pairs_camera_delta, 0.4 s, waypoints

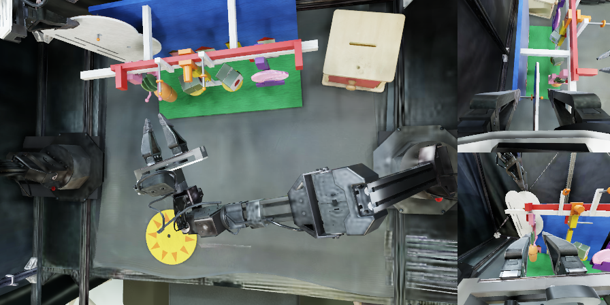R -150 -62 668, -34 -94 -4, 92 -32 -23, 24. L -278 -250 579, 66 1 75, 8 99 -8, 38. Camera 875, -23 -5 -97

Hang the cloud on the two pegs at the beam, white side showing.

R: position x=-2 y=-1 z=-12 rotation rx=-0.1 ry=-1.5 rz=+0.2 grip=+1 | L: position x=+22 y=+3 z=+26 rotation rx=-1.3 ry=-0.8 rz=+0.7 grip=-1
